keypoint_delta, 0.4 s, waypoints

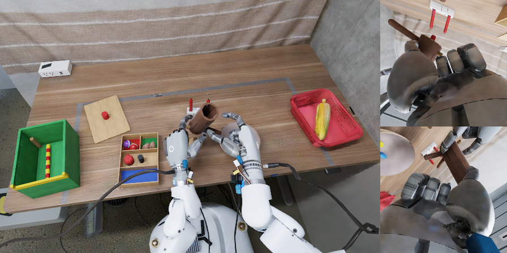R 86 609 393, -71 37 60, -65 -2 -76, 64, tips -57 -126 235, -55 -204 236, -20 -142 134, 1 -143 131, 21 -149 124. L 26 688 444, 45 44 77, -71 -35 61, 57, tips -71 133 220, -72 204 221, -32 149 122, -11 150 120, 9 156 113. Camera 850, 0 84 54, 100 0 0

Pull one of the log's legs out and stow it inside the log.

R521508515465484476493468492t503493500i503510500r500500500 L474455505553499471490467522i500500500l500500500
